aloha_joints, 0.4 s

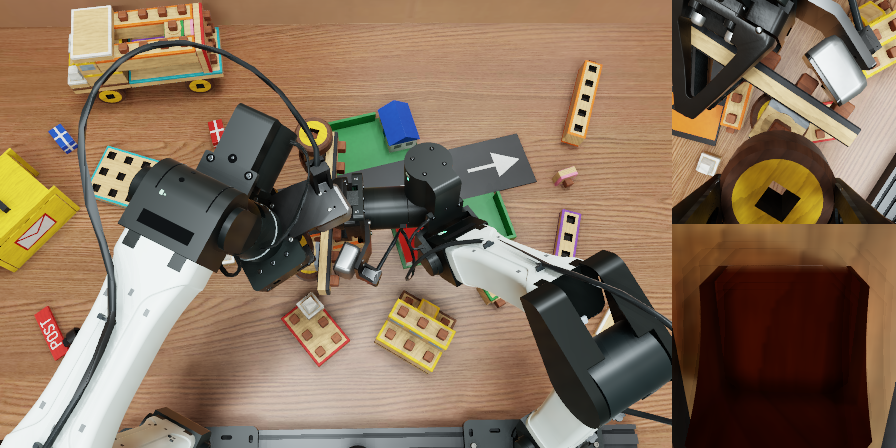R joints 28 105 49 43 -62 -101, 305 79 186, 0 99 -11, -1 11 99, 27. L joints -28 83 91 -83 11 32, 233 89 261, 14 -29 -95, -88 -47 1, 51. Camera 31 40 899, 34 -1 -94, -2 -100 0
[-0.480, 1.447, 1.582, -1.449, 0.193, 0.565, 0.54, 0.495, 1.838, 0.848, 0.755, -1.073, -1.766, 0.29]

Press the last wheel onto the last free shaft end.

[-0.511, 1.502, 1.566, -1.402, 0.194, 0.566, 0.11, 0.495, 1.838, 0.848, 0.755, -1.073, -1.766, 0.00]
